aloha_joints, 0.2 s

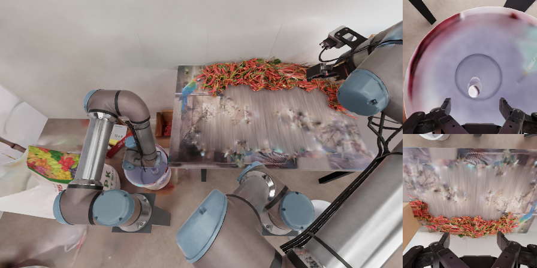R joints 44 -127 110 -95 -70 -42, 376 -370 1148, 50 -2 -87, 0 100 -2, 87. L joints 89 -7 117 -200 -93 -46, 388 417 305, 0 -5 -100, -71 70 -4, 88. Camera -62 3 1590, 46 2 -89, 2 -100 -1
[1.552, -0.124, 2.047, -3.485, -1.628, -0.797, 1.00, 0.773, -2.211, 1.917, -1.662, -1.223, -0.732, 0.99]

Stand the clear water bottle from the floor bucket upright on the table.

[1.512, 0.105, 1.830, -3.496, -1.576, -0.837, 1.00, 0.773, -2.211, 1.917, -1.662, -1.223, -0.732, 1.00]
